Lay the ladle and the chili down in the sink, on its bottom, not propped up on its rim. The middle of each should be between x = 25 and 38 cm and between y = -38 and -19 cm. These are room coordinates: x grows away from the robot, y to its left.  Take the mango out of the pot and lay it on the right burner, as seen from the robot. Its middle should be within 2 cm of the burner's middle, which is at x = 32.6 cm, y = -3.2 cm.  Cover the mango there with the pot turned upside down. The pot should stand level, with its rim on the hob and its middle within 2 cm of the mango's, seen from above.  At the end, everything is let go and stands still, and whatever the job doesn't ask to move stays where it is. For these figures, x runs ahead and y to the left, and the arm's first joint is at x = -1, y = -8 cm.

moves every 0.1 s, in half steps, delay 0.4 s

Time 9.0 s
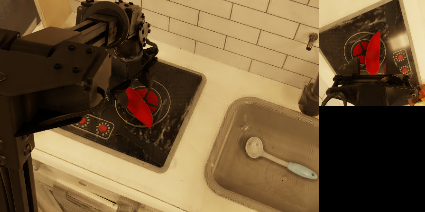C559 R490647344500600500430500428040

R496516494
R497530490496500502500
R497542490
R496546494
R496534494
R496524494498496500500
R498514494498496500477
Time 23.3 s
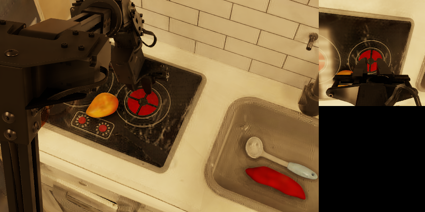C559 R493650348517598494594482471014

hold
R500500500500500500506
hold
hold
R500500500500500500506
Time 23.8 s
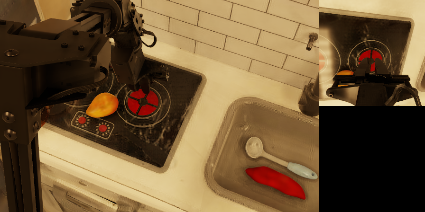C559 R493650348517598494594482471009

hold
hold
R500500500500500500506
hold
hold
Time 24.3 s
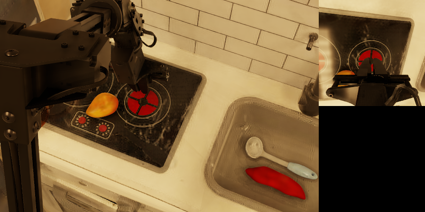C559 R493650348517598494594482471002

R500500500500500500506
hold
R488494495500510502540
R475488488502520506540
R467482488505542508537
R463478488509562511518
R461474488511566513506
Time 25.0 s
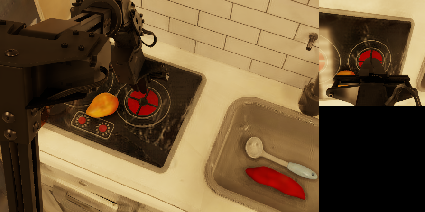C559 R493650348517598494593482469013

R459472487513570513500
R457484485511558511500
R453494481507542510500
R459504483504522506500
R465508488502508502500
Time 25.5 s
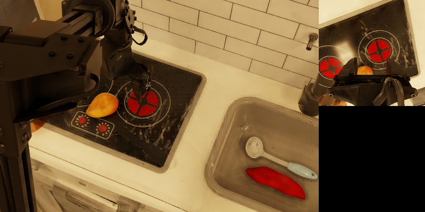C559 R486645347505600498563495422050

R478506493
R488502495
R494498498
R494500498
R494500498
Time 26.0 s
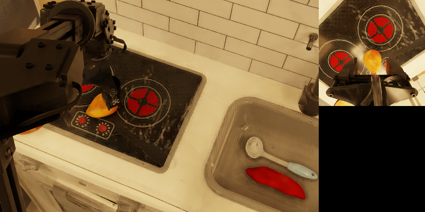C559 R478646343501600500546499411050

R496498498
R496498498
hold
hold
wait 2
R500518496
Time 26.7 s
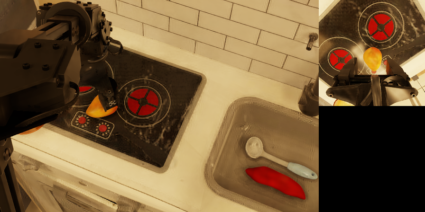C559 R478646343501600500546500411050

R498538494496500500500
R498546494
R498550494
R498540492496498500500
R500528494496496502500
R500516496498496502477
R502508498498498500477
